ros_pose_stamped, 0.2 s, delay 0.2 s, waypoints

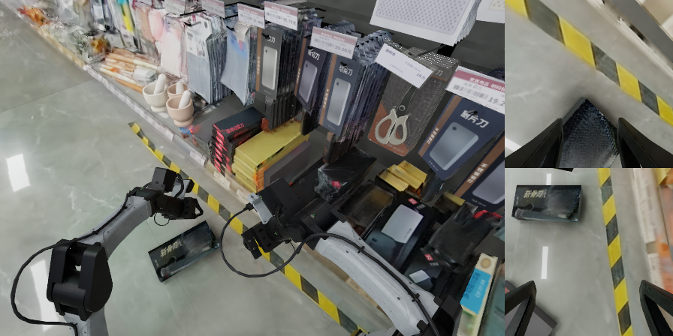R 274 -94 251, 37 38 -85, 56 -82 -12, 98. L 458 123 108, 34 -42 -84, -27 -90 34, 52. Camera -77 -56 886, 68 -4 -73, -8 -100 -2
right_pose: {position: {x: 0.2741, y: -0.0939, z: 0.2506}, orientation: {x: -0.923, y: -0.270, z: -0.241, w: 0.134}}
right_gripper: {position: 0.0982}
left_pose: {position: {x: 0.4577, y: 0.1232, z: 0.1084}, orientation: {x: 0.955, y: -0.099, z: 0.196, w: 0.201}}
left_gripper: {position: 0.0516}

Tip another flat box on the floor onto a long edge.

right_pose: {position: {x: 0.3053, y: -0.0603, z: 0.2573}, orientation: {x: -0.915, y: -0.263, z: -0.250, w: 0.174}}
left_pose: {position: {x: 0.4360, y: 0.1457, z: 0.0985}, orientation: {x: 0.967, y: -0.042, z: 0.121, w: 0.219}}
left_gripper: {position: 0.0558}
